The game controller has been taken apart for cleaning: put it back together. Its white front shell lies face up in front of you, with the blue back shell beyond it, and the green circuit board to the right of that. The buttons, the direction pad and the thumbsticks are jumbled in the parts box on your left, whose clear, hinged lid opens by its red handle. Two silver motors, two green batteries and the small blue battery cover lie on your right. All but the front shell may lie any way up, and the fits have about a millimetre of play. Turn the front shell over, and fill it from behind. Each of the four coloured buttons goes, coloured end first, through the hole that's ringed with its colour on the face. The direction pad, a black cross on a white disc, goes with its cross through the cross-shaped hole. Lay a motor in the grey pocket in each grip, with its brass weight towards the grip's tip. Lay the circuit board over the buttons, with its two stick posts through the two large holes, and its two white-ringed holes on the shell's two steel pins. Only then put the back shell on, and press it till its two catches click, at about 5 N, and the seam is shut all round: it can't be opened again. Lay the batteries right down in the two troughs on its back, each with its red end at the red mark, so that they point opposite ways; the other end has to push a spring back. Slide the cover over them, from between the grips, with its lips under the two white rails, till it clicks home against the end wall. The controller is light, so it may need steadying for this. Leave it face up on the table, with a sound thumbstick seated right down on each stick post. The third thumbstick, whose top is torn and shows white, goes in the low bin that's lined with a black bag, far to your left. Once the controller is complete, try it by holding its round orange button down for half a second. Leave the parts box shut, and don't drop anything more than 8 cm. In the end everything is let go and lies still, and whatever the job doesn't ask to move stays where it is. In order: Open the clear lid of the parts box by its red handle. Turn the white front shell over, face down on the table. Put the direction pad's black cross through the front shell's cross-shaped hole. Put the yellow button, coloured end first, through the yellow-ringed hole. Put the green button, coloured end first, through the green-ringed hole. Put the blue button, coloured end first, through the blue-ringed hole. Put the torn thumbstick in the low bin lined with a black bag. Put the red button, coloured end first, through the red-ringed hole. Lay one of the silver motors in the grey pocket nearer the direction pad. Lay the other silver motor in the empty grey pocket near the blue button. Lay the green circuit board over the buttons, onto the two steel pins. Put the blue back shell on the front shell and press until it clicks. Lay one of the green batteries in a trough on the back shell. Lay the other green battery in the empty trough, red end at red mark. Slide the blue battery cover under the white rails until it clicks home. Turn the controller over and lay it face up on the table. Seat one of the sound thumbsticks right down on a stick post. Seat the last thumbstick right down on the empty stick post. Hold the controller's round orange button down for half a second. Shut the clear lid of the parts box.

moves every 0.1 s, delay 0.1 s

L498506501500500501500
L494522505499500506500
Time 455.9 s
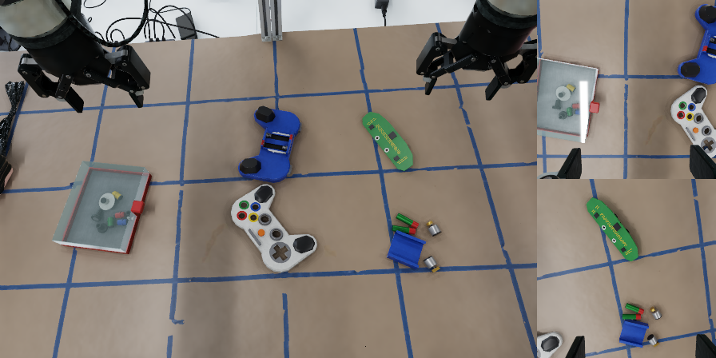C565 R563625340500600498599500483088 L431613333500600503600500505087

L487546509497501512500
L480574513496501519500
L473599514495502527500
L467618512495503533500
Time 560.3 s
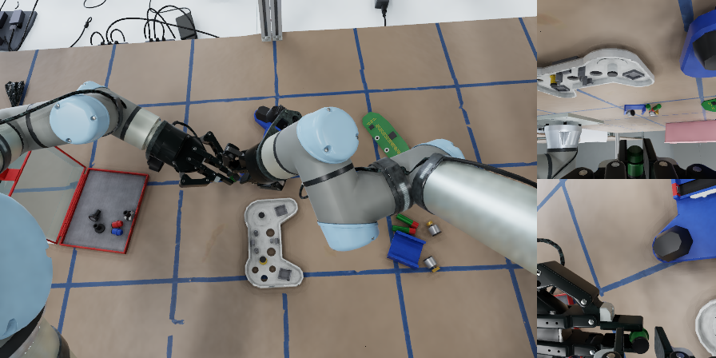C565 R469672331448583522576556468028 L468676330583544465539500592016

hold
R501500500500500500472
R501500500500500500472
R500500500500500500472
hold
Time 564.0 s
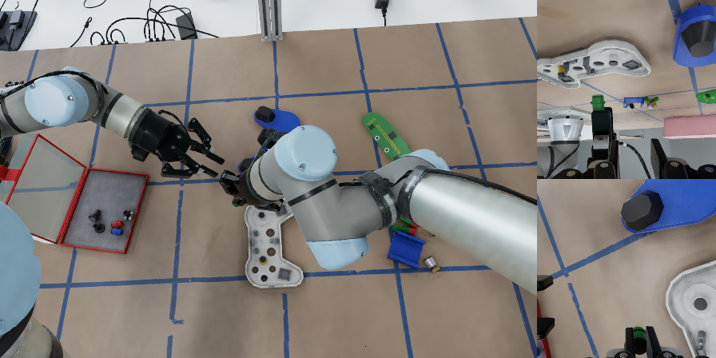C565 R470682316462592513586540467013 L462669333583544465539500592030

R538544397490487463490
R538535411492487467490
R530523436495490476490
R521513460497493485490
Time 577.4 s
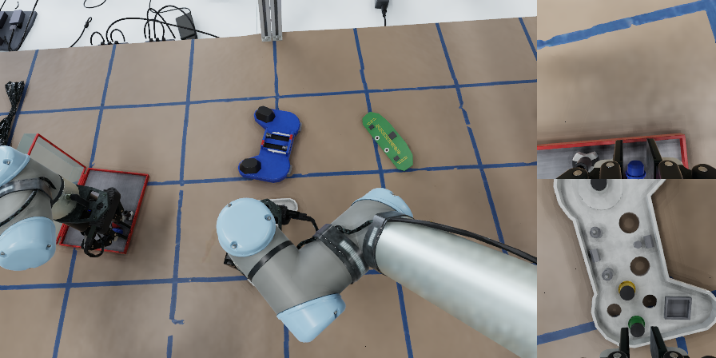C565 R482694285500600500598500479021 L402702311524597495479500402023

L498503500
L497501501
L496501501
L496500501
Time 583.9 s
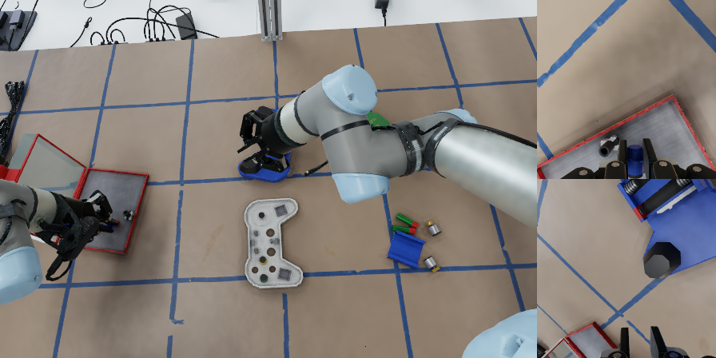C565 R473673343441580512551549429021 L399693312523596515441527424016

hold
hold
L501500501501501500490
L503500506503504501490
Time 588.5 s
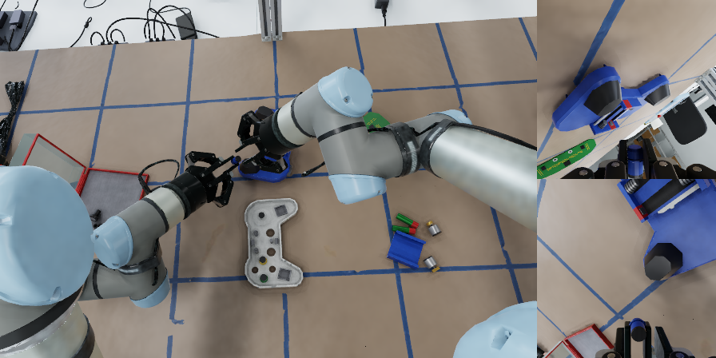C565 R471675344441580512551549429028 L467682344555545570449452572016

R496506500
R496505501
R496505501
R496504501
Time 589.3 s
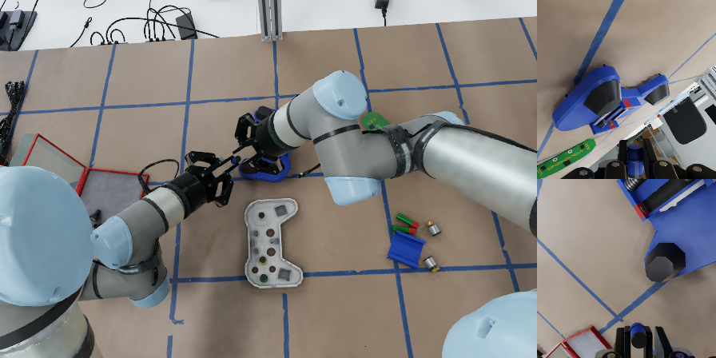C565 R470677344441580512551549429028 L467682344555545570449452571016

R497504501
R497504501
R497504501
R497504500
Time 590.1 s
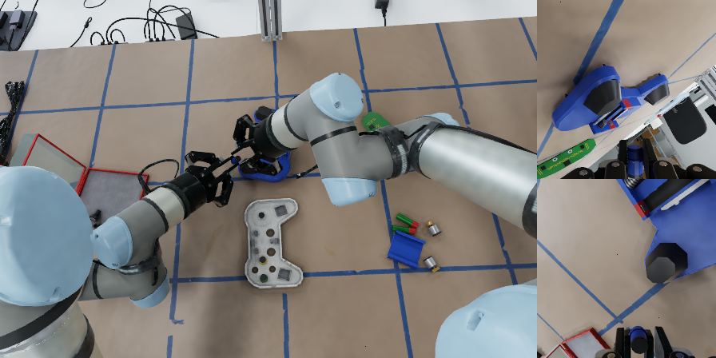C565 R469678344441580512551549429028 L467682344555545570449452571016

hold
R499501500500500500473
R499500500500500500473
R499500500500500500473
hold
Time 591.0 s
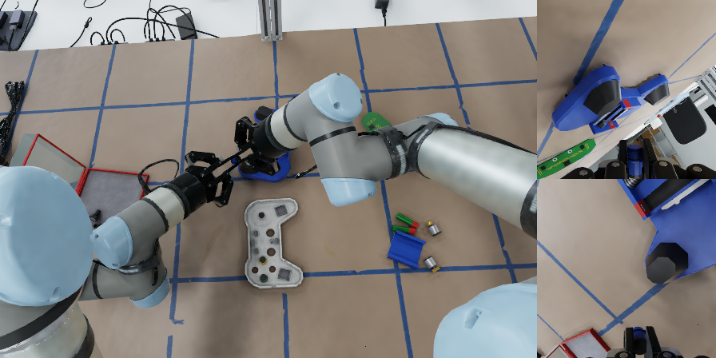C565 R469678344441580512551548429013 L467682344555545570449452571016

L501500500500500500513
L498498497500500500513
L496496495500500500513
L494495492500500500509
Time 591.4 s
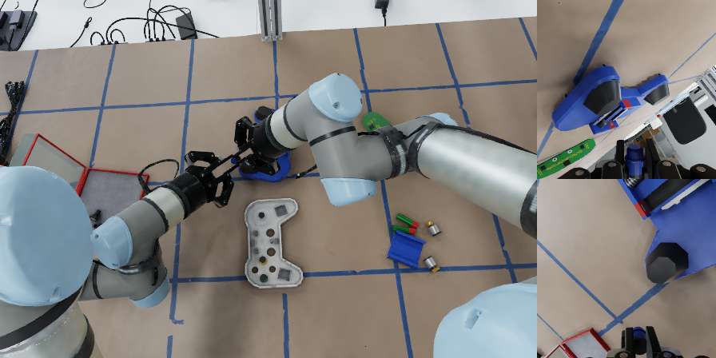C565 R469678344441580512551548429013 L467682344555545570449452571025

L493493492
L492494491
L493494492
L494495493
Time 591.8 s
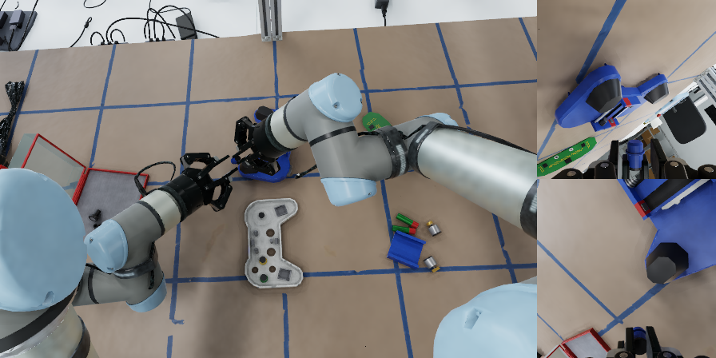C565 R469678344441580512551548429013 L465680342555545570449452571029

L494491494
L494486494
L494482494
L495482494
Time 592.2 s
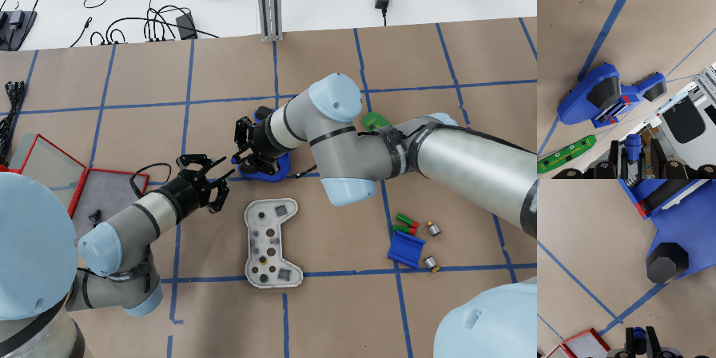C565 R469678344441580512551549429013 L464678341555545570449452571029

L496486496
L497491497
L498495498
L499497499
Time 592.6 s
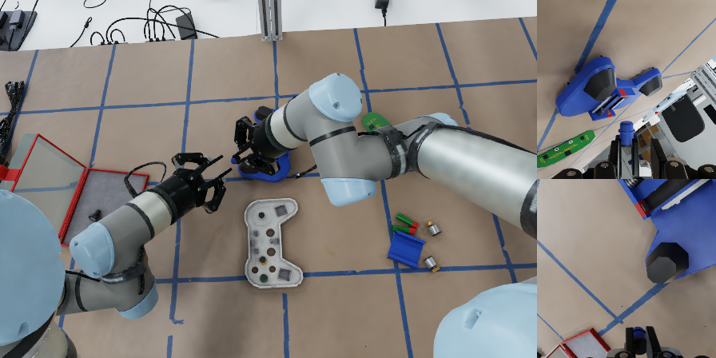C565 R469678344441580512551549429013 L463675340555545570449452571029

hold
hold
hold
hold
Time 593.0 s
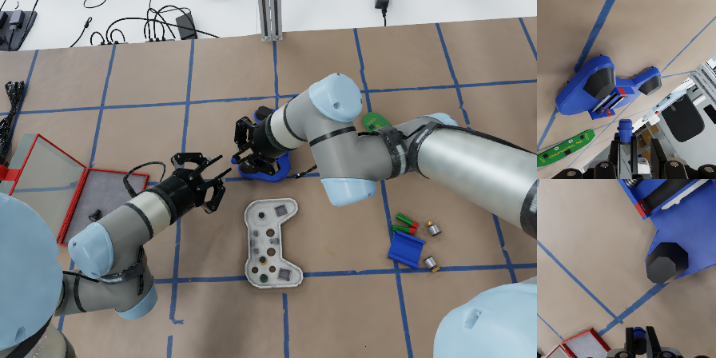C565 R469678344441580512551548429013 L463674339555545570449452571029

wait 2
R500496499499500500490
R500486496497502498490
R500471491494505496490
R501451485491509493490
R503434476488512490490
R507419466486515488490
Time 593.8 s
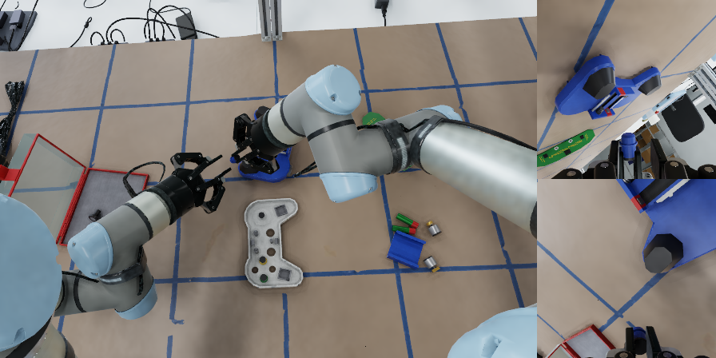C565 R469673342444582511550544425013 L463674339555545570449452571029

R511408456485517486490
R516402447485518485490
R521402440486517485490
R524409439488516485490
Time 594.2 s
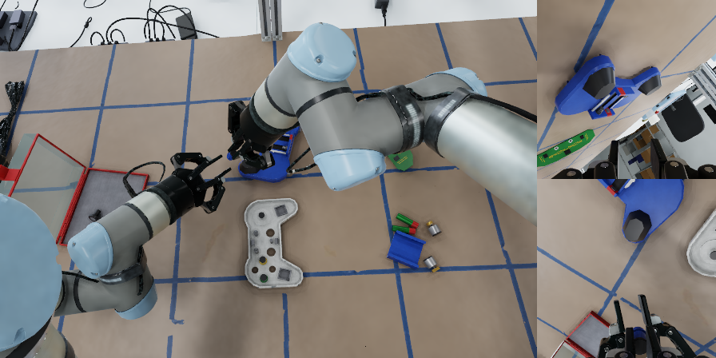C565 R471652333455589507543528414013 L463674339555545570449452571029

R524421443490514487490
R520440454493510490490
R514460469496507494490
R508476481498504496490
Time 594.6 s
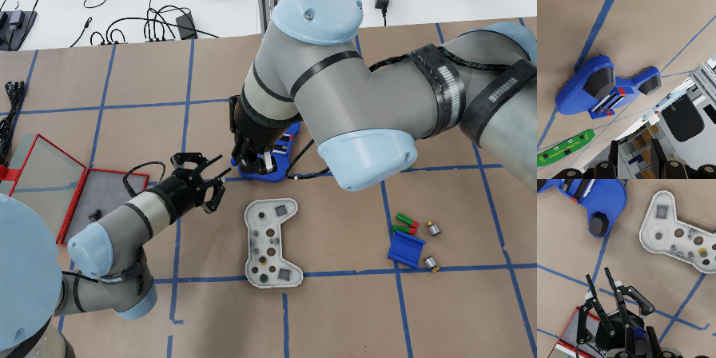C565 R476633320466594503535516408013 L463674339555545570449452571029

R504487490
R502493495
R501496498
R501497499
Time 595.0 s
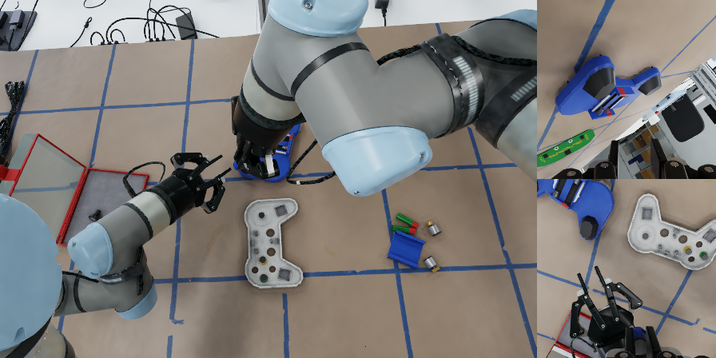C565 R478629316468595503533514407013 L463674339555545570449452571029

R500498500
hold
hold
hold
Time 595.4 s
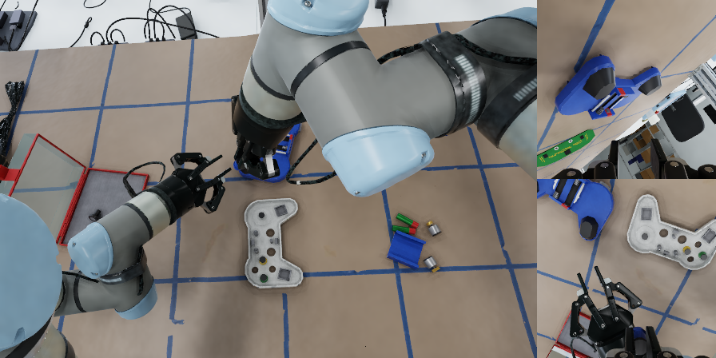C565 R478629316468595503533514407013 L463674339555545570449452571029

hold
R499517497499502498490
R499560488496507493490
R501615470493514486490
R502608471493513487490
R509643451493518482490
R510610460495514486490
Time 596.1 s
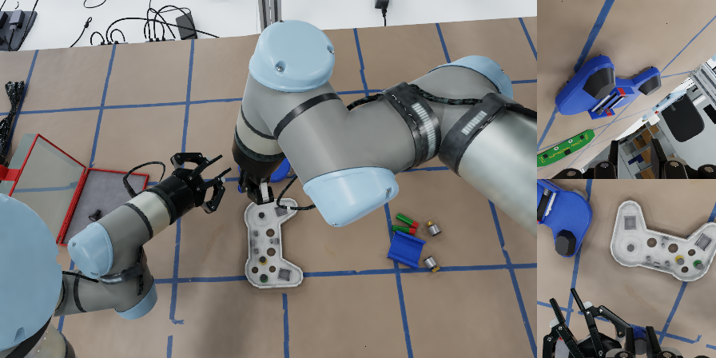C565 R478648312476597501526508404013 L463674339555545570449452571029

R520630442496518482490
R518598454497514487490
R525604443498515485490
R525587448499513487490
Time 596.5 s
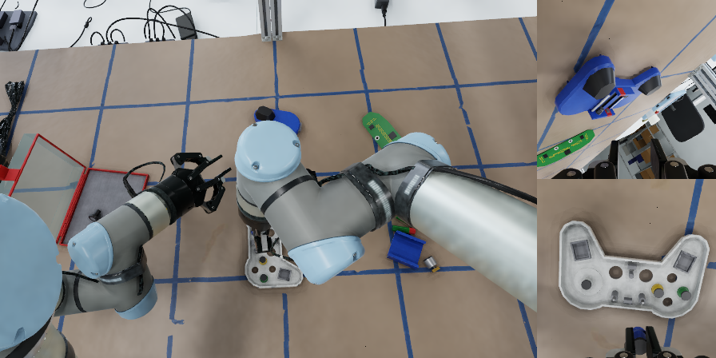C565 R481676300489599500513501401013 L463674339555545570449452571029

R521565460500509490490
R515542473500506493490
R509523485500503496490
R505512492
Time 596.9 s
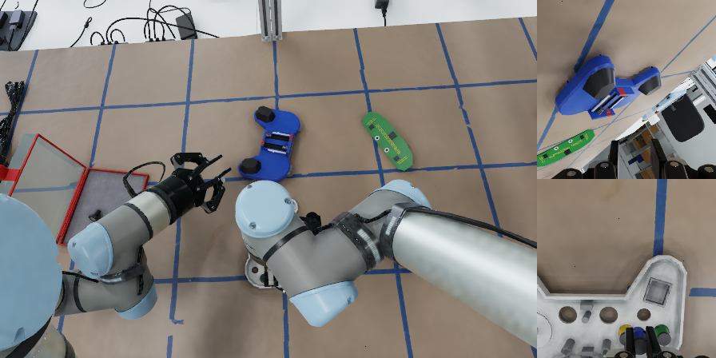C565 R486693290498600500505500400013 L463674339555545570449452571029

R502506496
R501504497
R501503498
hold
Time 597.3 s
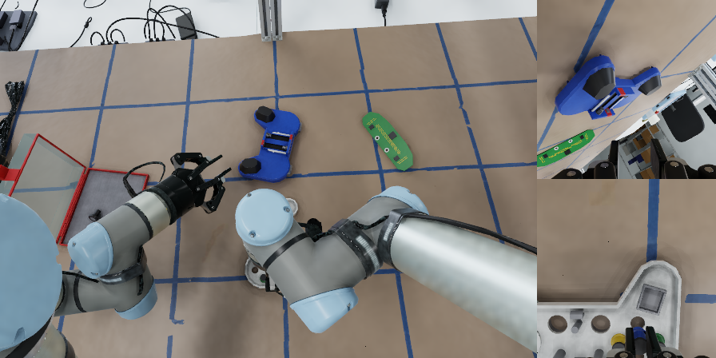C565 R487695289500600500504500400013 L463674339555545570449452571029

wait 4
R500501501
R500503501
R500504501
R501506501
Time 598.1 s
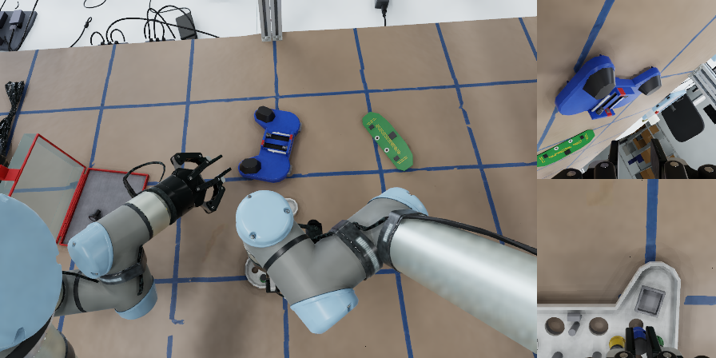C565 R487696289500600500504500400013 L463674339555545570449452571029

R501506500
R501506500
R501505500
R500505500
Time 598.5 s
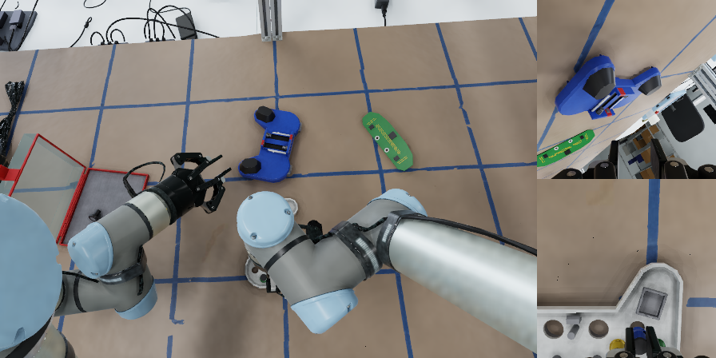C565 R487697289500600500504500400013 L463674339555545570449452571029

R500505500
R500504500
R500504500
R500504500
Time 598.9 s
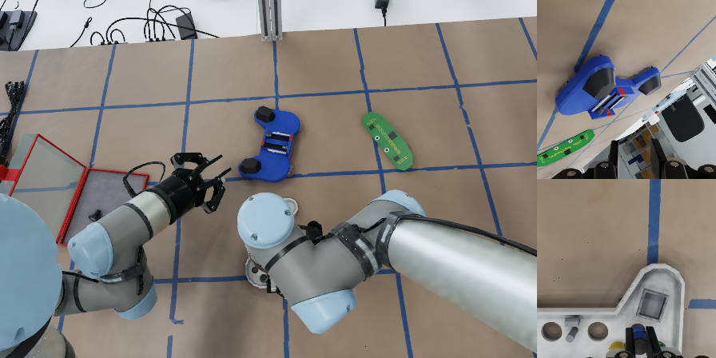C565 R487698289500600500504500400013 L463674339555545570449452571029

R500504500
R500504500
R500504500
R500505500
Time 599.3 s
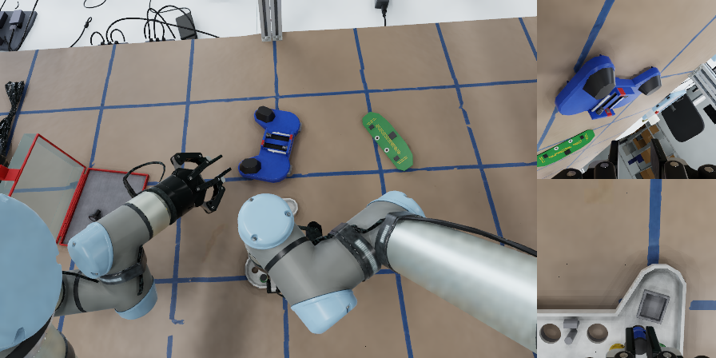C565 R487699289500600500504500400013 L463674339555545570449452571029

R500505500
R500504500
R500503500
hold
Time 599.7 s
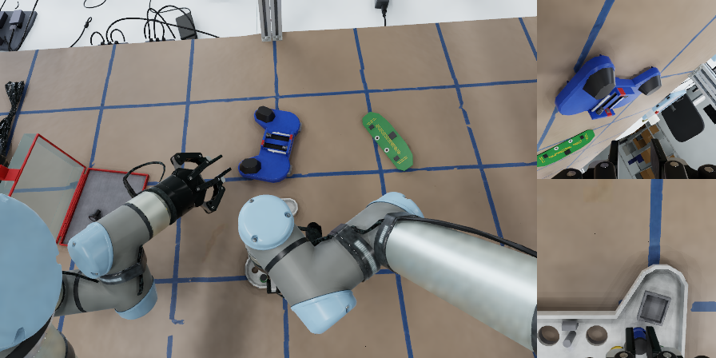C565 R487700289500600500504500400013 L463674339555545570449452571029

hold
hold
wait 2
R500499500500500500514
R500499500500500500508
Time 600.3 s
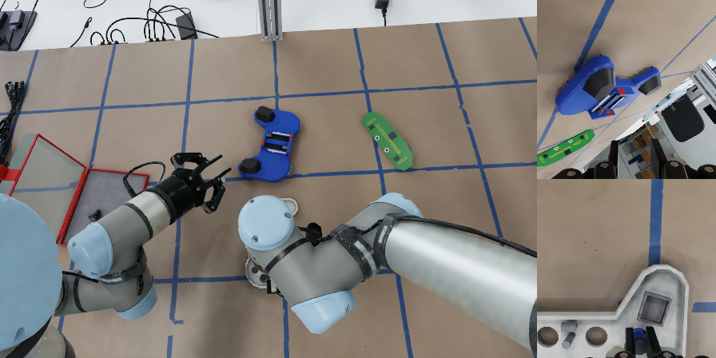C565 R487701289500600500504500400013 L463674339555545570449452571029

R500493500500500500508
R500487500500500500508
R500481500500500500506
R500477501
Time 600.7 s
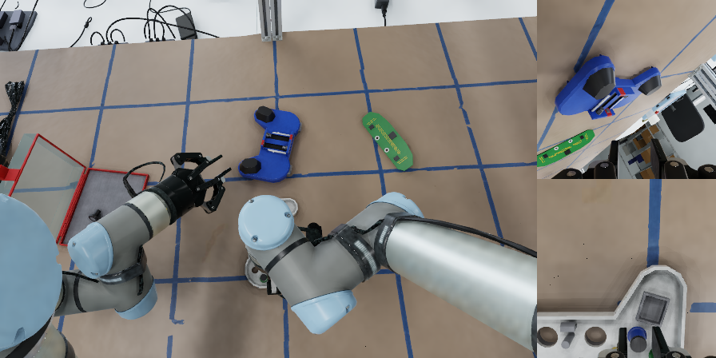C565 R487700288500600500504500400022 L463674339555545570449452571029

R500478501
R500484501
R500489501
R499493500
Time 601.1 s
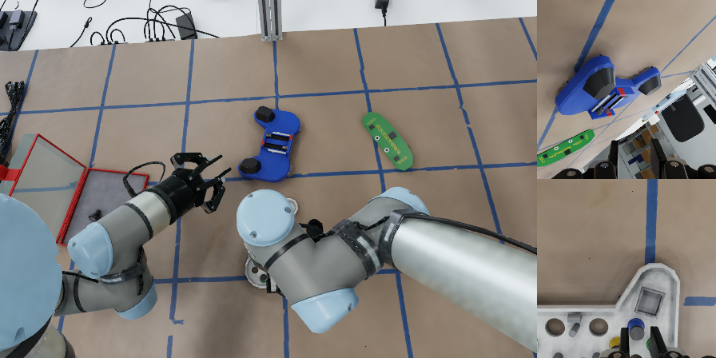C565 R487695289500600500504500400021 L463674339555545570449452571029

R499496500
R499497500
R499498501
hold
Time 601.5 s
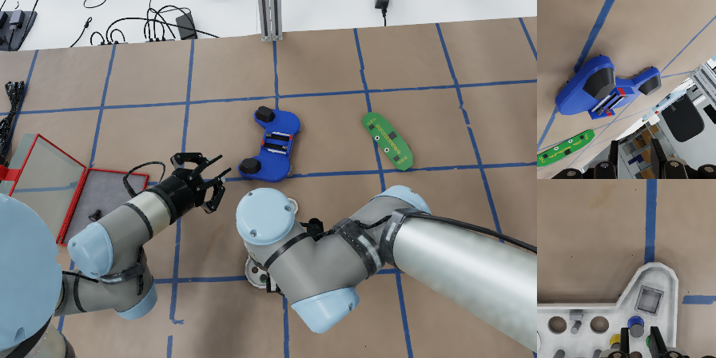C565 R487694289500600500504500400021 L463674339555545570449452571029

hold
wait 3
L500495500495497498500
L500490500489493495500
L500486500484490492500
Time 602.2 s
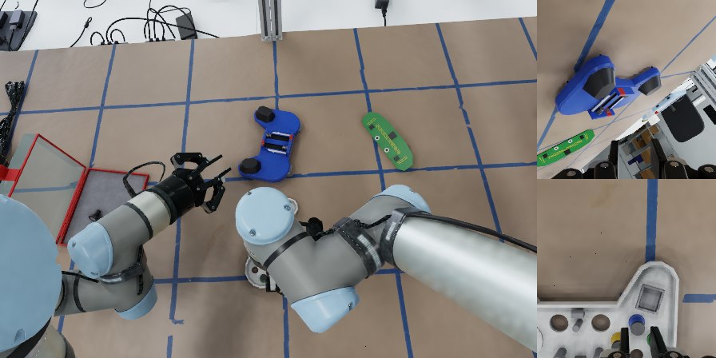C565 R487693289500600500504500400021 L463674339555546570448453572029

L500483500481487490500
L499481500480486489500
L499480500479485489500
L499480500479485488500
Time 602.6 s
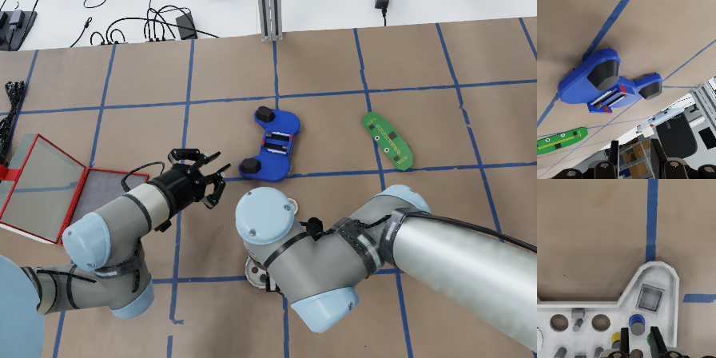C565 R487693289500600500504500400021 L463670339552552568438468572029

L500479500479485488500
L500479499479485488500
L500479499479484488500
L500484499484488491500
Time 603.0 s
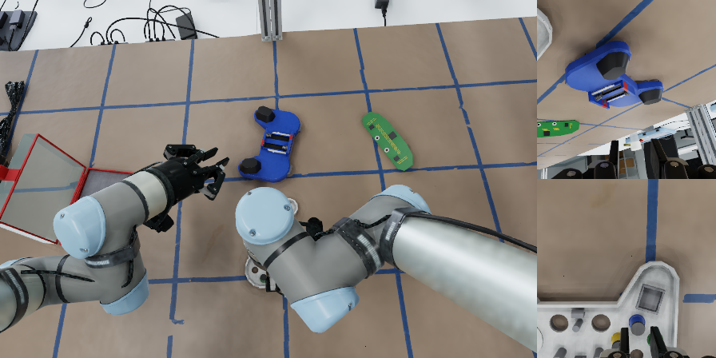C565 R487694289500600500504500400021 L463666339549558564427487567029

L500489500489492494500
L500494500494495497500
L500497500497498499500
hold
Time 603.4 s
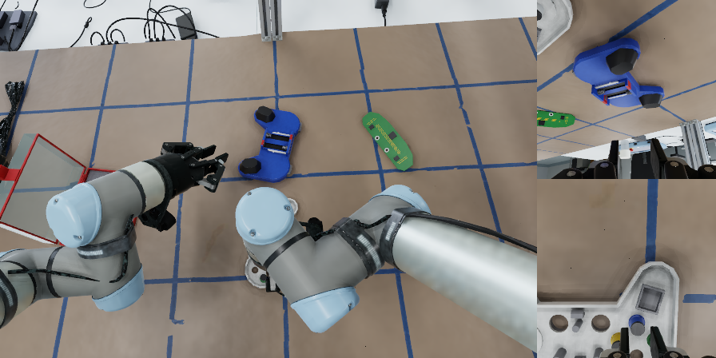C565 R487694289500600500504500400021 L463663339548562562421499562029

hold
hold
L498501501499499499500
L492506504495496498500
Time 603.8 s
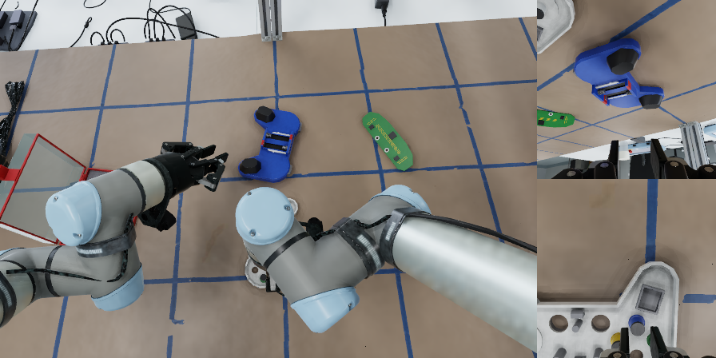C565 R487694289500600500504500400021 L463662339548563562421500561029

L484513507489491495500
L473522510482485492500
L462530512474478489500
L451538512467471485500
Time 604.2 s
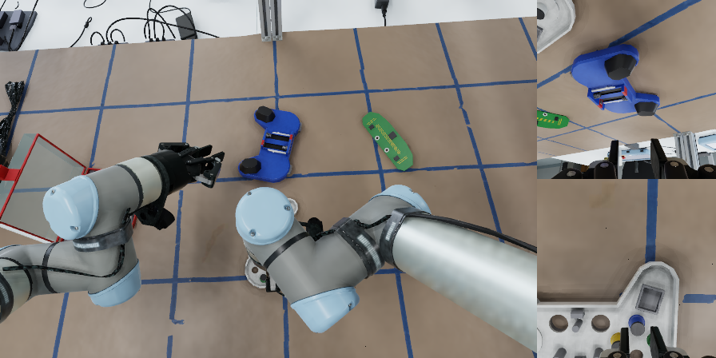C565 R487694289500600500504500400021 L460665340546566560417507556029

L442544510462465483500
L434548507457459481500
L429550501453455480500
L425550495450450479500
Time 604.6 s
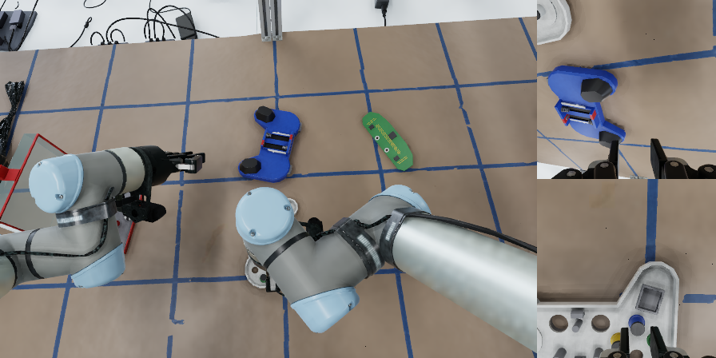C565 R487694289500600500504500400021 L447674343541577550409532526029

L424548487448447479500
L425544480447445480500
L428539473447444481500
L432533468448445482500
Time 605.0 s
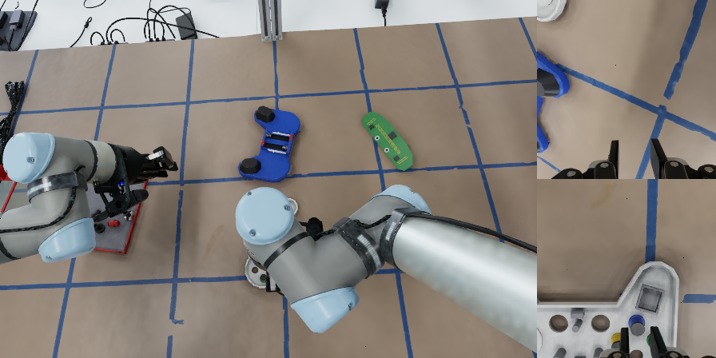C565 R487694289500600500504500400021 L429686341538587531417547469029

L437526464449447484500
L444520462452449486500
L451514462455453488500
L458509464460458490500
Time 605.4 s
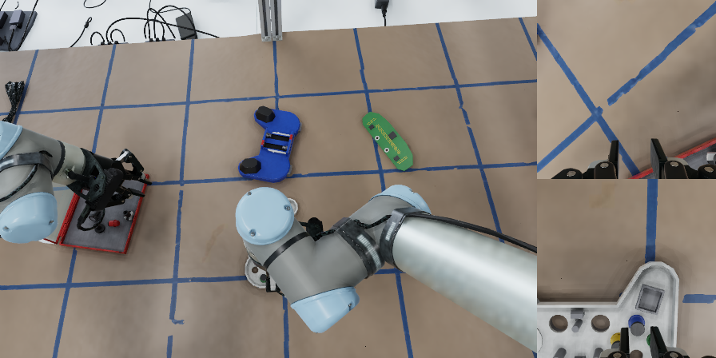C565 R487694289500600500504500400021 L413692333542590511449533420029

L466505468465465491500
L473503473472472493500
L481502480479480495500
L488501487487487497500
